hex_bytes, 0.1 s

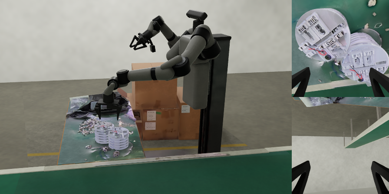R -76 428 2065, -76 60 -26, 30 -3 -95, 89. L -190 703 1613, -2 100 -1, 100 2 -8, 88. Camera 850, 0 34 94, 100 0 0

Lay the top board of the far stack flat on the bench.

80080080080080080002685478D7F97F68057CB010
